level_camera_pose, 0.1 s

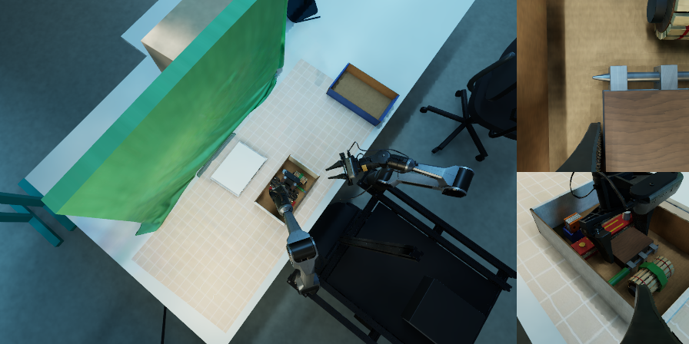R 321 1053 218, -86 49 -18, -19 1 98, 32. L 141 1199 176, 23 94 26, 80 -3 -60, 84. Camera 1218, 0 98 21, 100 0 0
R580763304414549482481501598032 L535800294523594526580497440084

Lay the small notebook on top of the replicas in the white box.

R580763304414549482480501598032 L535797294523594527580498440084
